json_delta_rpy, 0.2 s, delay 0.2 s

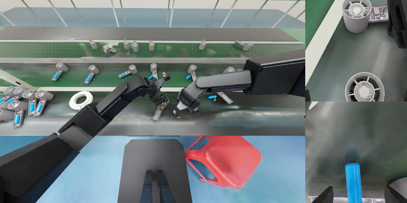R 448 -187 46, 19 -26 -95, 82 58 1, 49. L 486 -43 115, 24 -66 -71, -94 -35 1, 91. Base. Camera 217 21 511, 48 -1 -88, -1 -100 1

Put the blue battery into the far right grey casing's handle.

{"right": {"position": {"x": -6.1, "y": -3.3, "z": -12.3}, "rotation": {"roll": -0.3, "pitch": 1.3, "yaw": 0.1}, "grip": 0.50}, "left": {"grip": 0.92}}
